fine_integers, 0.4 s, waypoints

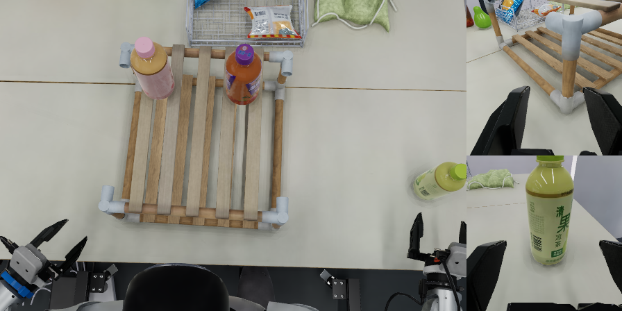R 179 -453 97, 97 -19 -17, -20 -98 -2, 79. L 151 242 126, 77 -60 -22, -63 -77 -8, 46. Camera 75 -54 947, 26 0 -96, 1 -100 0
17904,-45277,9700,23084,-2523,19451,7934,15108,24239,12642,20585,-8023,16882,4609

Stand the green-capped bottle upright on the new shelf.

25699,-47160,8499,23075,-2558,19395,8078,15113,24232,12643,20572,-8043,16858,4608
